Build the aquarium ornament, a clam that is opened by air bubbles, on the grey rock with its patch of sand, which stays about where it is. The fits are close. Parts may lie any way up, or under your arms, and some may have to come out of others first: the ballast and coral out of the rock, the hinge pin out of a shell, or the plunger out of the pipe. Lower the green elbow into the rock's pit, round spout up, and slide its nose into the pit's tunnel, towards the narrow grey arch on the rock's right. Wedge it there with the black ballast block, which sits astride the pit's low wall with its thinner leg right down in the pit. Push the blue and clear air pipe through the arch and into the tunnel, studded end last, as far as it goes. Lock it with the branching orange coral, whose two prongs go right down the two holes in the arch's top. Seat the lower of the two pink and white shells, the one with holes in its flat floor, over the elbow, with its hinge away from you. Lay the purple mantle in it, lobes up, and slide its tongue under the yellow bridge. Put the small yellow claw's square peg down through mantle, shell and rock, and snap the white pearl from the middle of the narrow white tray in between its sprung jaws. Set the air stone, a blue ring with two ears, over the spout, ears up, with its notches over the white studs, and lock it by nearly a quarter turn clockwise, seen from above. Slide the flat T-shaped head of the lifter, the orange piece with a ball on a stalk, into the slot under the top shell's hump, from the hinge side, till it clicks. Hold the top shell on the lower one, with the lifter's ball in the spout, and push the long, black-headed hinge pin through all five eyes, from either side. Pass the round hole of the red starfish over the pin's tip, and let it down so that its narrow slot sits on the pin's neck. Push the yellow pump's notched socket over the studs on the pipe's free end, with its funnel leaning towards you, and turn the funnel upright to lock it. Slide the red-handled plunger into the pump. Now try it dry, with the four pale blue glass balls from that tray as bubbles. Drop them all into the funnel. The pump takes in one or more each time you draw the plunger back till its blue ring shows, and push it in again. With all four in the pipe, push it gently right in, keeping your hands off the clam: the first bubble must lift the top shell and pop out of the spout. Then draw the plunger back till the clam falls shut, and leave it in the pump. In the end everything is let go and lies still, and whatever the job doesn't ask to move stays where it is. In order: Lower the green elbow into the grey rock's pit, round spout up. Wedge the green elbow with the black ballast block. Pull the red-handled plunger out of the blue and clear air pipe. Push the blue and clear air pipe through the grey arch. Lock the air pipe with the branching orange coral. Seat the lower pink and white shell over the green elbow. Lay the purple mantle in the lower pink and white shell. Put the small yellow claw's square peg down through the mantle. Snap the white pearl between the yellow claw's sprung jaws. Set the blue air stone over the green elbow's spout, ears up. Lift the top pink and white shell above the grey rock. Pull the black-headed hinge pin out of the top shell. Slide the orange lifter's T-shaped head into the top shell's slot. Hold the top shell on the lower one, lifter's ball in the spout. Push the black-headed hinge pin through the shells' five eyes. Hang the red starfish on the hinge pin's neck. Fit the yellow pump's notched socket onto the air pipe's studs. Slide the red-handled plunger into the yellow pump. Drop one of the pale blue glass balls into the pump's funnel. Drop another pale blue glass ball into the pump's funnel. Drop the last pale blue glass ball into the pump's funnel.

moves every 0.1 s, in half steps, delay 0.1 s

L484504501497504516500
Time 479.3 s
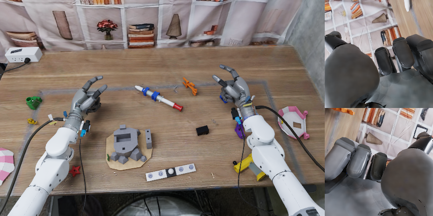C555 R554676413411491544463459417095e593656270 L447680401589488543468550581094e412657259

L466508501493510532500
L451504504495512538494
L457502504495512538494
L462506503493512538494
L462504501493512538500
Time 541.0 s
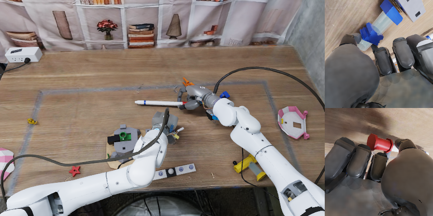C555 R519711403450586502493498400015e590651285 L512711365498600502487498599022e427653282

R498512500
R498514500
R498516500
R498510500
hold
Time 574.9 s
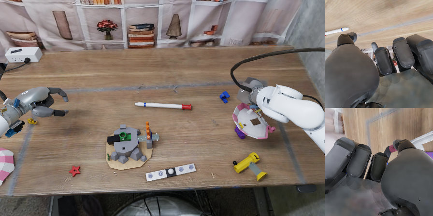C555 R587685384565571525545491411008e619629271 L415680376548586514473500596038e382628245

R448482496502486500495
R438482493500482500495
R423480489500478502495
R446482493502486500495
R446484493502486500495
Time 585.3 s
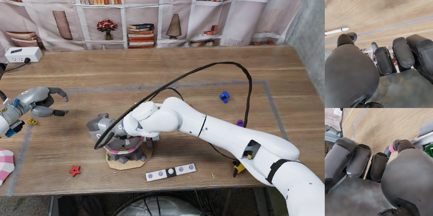C555 R451696364484563576597497523007e569638310 L415680377548586514473500596039e382628245

hold
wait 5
R496504498
R496508498500498500495
R498512498
R498512498
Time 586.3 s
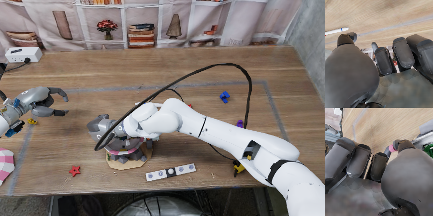C555 R451697363483563576597497524007e569638310 L415680377548586514473500596039e382628245

R498512498
R498514498
R498510498
R498508498
R500504498
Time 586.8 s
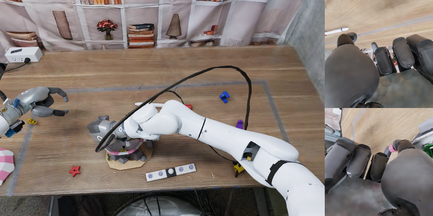C555 R451699363483563576597498524007e569639309 L415680377548586514473500596039e382628245

R500504498
hold
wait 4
R498502500502500502495
R498502500506502504495
hold
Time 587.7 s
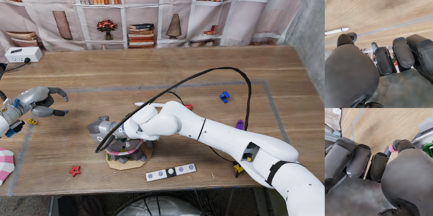C555 R450700363483562577597498524007e569639309 L415680377548586514473500596039e382628245

hold
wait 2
R500496498
R498492500
R498492500
R498492500
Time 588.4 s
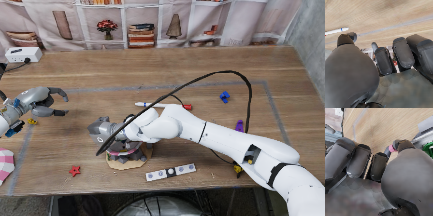C555 R451700363483561578597498523007e570640308 L415680377548586514473500596039e382628245

R498494502
R498494502
R498492502
R498492502
R498494502
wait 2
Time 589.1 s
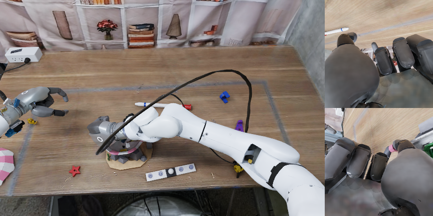C555 R450699364483560578597499523007e570640308 L415680377548586514473500596039e382628245

hold
R500496498500500504495
R502492498501502506495
R502496498
hold
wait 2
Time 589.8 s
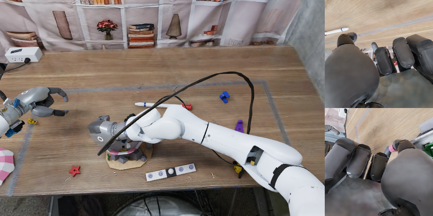C555 R451698363482559578598501522007e571640307 L415680377548586514473500596039e382628245

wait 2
R500504500
R500508502
R500512500
R500514496
R500512496
R500510496
R500510496
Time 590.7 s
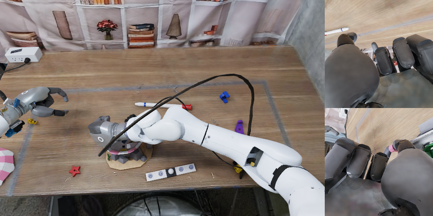C555 R450699364482559579598502522007e571641307 L415680377548586514473500596039e382628245

R500508496
R500508496
R500506496
R502506496
R502506496
R502504496
R502504498
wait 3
R500496500
R500492500
R500492500
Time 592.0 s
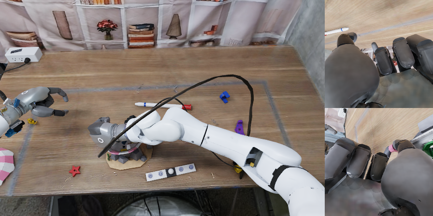C555 R450700363482560578598501522007e571641307 L415680377548586514473500596039e382628245

R500492502
R500494502
R498494502
R498494502
R498496502
R498496502
R498496502
R500496502
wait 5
R500496502504504502496
R500492500510508503496
R498498496506506503496
